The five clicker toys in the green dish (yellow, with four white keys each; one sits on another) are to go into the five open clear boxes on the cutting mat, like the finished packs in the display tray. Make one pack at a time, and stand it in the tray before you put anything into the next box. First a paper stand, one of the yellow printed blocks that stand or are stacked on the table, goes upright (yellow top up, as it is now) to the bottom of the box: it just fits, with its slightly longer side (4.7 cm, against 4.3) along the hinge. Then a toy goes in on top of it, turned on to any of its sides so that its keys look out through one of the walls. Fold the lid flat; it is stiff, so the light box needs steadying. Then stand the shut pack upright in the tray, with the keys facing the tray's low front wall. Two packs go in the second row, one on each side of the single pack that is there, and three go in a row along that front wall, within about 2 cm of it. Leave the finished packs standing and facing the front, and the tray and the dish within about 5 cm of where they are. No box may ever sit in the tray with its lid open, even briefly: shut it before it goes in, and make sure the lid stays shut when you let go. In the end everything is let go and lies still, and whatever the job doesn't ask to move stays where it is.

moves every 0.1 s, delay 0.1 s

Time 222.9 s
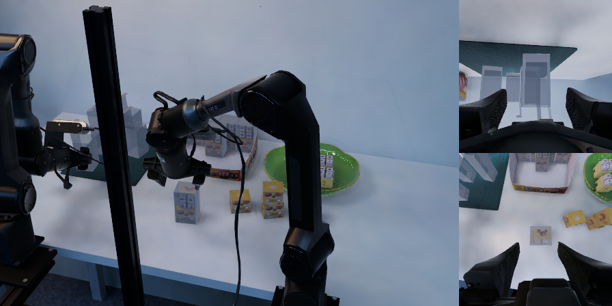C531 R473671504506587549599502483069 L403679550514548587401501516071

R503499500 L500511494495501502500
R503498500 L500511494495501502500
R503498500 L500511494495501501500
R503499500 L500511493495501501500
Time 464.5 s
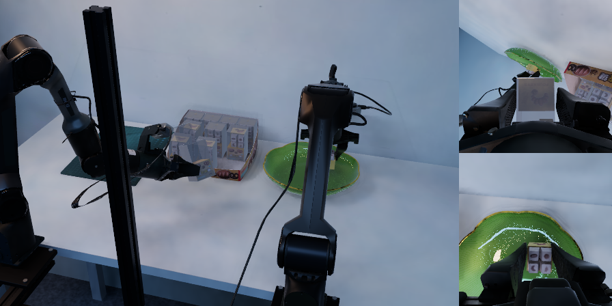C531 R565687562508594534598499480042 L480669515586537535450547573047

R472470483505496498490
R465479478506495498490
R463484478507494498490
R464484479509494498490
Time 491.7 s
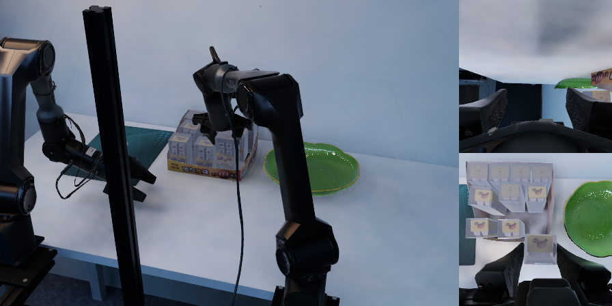C531 R499671548513592537596497472051 L453683517588543482518503598071

R503491519504500502490 L502494499502502498500
R502490518505500502490 L502494499502501498500
R502490517505500502490 L502494498502501498500
R501489516505500502490 L502494498502502498500
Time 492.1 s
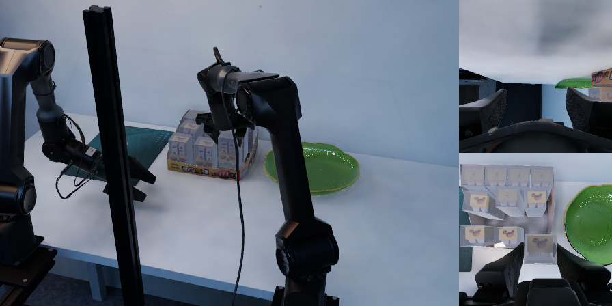C531 R501673552513592537596497473051 L453683517588543482518503598071

R501489516505500503490 L502494499502502498500
R501489516505500503490 L502494499502501498500
R501489517505501503490 L502494498502501498500
R500487514505501502490 L502494498502502498500
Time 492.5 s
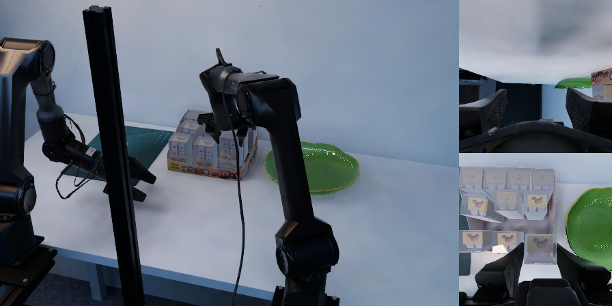C531 R501674555512592537596498473051 L453683517588543482518503598071

R500486511505501502490 L502494499502502498500
R499486508505501502490 L502494499502501498500
R500485508505501502490 L502494498502501498500
R499485508505501502490 L502494498502502498500
R500485508505501502490 L502494499502502498500
R500485508505501502490 L502494499502501498500
R500486508505501502490 L502494498502501498500
R500485507504501502490 L502494498502502498500
R500486507504501502490 L502494499502502498500
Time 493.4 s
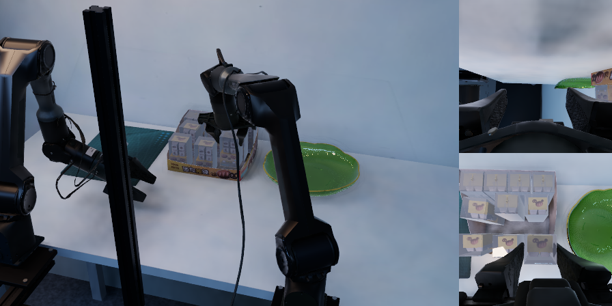C531 R501674556512592538596499473051 L453683517588543482518503598071

R500486507504501502490 L502494499502501498500
R500486507504501502490 L502494498502501498500
R500485507504501502490 L502494498502502498500
R500485507504501501490 L502494499502502498500
R500486507504501501490 L502494499502501498500
R500486507504501501490 L502494498502501498500
R501486506504501501490 L502494498502502498500
R501486506504501501490 L502494499502502498500
R500485506504501501490 L502494499502501498500
R501486506504501501490 L502494498502501498500
R501486506504501502490 L502494498502502498500
R501486506504501502490 L502494499502502498500
R501485506504501501490 L502494499502501498500
R500485506504501501490 L502494498502501498500
R500486506504501501490 L502494498502502498500
R500485506504501502490 L502494499502502498500
R500488505505501502490 L502494499502501498500
R500491505505501502490 L502494498502501498500
R500493505505501502490 L502494498502502498500
R500493505505501502490 L502494499502502498500
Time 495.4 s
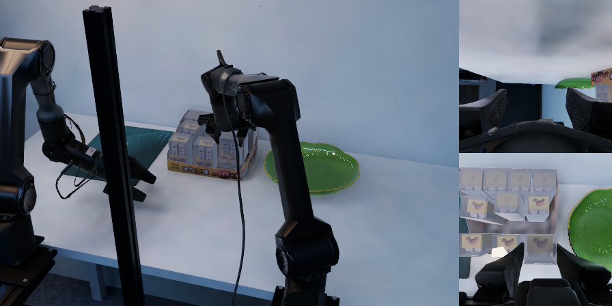C531 R501676556511592538597499474051 L453683517588543482518503598071

R501493505506501502490 L502494499502501498500
R501492505506502501490 L502494498502501498500
R501491505506502501490 L502494498502502498500
R501490506506501502490 L502494499502502498500
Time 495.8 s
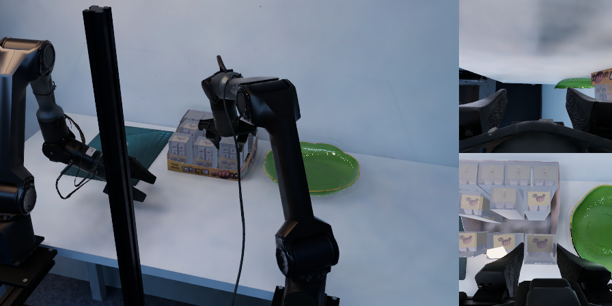C531 R501679556511592539597499474051 L453683517588543482518503598071

R500491506506501502490 L502494499502501498500
R499491506506501502490 L502494498502501498500
R500491507505501502490 L502494498502502498500
R500490507505501501490 L502494499502502498500
